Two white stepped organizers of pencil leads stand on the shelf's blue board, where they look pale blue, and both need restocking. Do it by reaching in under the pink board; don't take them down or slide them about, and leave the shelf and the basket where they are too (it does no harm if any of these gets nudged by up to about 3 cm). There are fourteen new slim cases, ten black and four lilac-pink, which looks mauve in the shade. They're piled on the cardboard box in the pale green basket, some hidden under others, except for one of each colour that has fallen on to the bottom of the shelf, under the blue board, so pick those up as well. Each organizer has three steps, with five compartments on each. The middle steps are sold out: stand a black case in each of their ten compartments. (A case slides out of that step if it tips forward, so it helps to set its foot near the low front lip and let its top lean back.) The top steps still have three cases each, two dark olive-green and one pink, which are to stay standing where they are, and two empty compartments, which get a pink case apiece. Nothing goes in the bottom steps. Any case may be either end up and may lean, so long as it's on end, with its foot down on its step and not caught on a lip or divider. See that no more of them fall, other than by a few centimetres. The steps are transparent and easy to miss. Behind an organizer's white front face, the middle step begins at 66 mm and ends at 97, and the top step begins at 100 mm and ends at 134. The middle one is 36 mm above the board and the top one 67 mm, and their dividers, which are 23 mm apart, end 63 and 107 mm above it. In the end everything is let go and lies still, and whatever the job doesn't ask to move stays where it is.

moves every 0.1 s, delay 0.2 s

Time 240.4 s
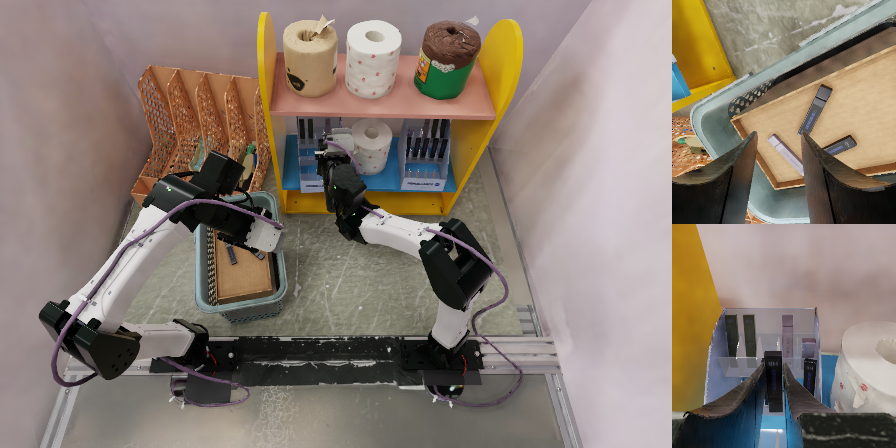C560 R497669406486484598599503515012 L459683346548586516466535412035

R502502501 L486505496502512515500
R501502500 L487504497502512515500
L490503498501510511500
L491504498499508509500
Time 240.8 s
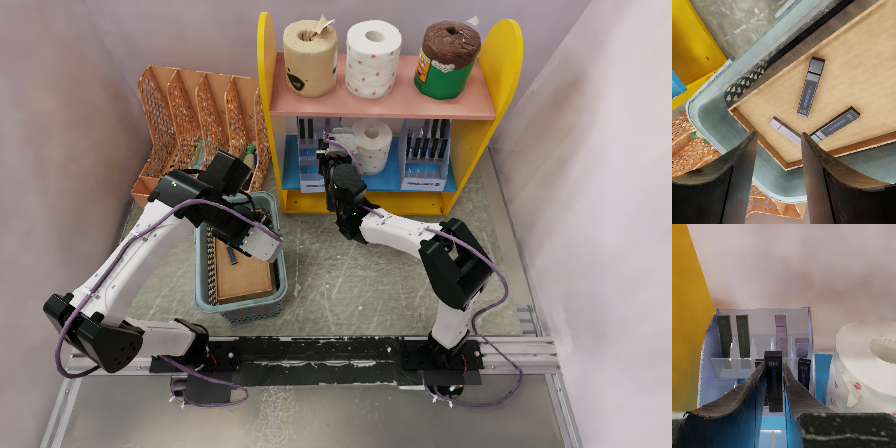C560 R498669406488484598599504513012 L455684346535592514452531418035

L492503498498507508500
L494503498498505506500
L495503497498504504500
L497502496499503502500
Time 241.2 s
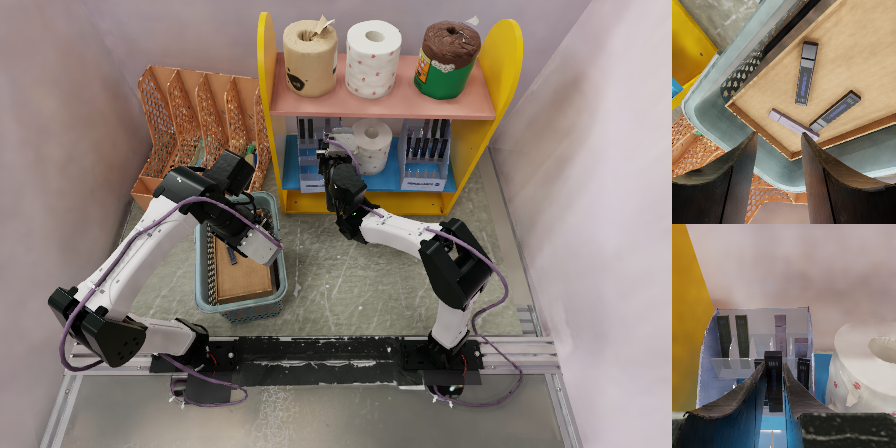C560 R498669406488484598599504513012 L453684346528595513444527422035

L498501496
L498501496
L498501496
L498501496
